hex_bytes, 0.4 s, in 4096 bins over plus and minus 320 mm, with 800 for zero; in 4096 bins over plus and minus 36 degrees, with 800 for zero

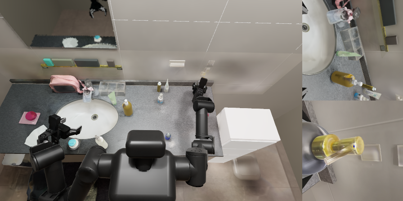R 411 1091 746, 33 47 82, 93 0 -37, 69. L -434 937 365, 34 58 74, 91 1 -42, 107. Camera 1235, 2 87 48, 100 -2 0

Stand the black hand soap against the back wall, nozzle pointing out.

7F67FF884800800800800800800800800800800000
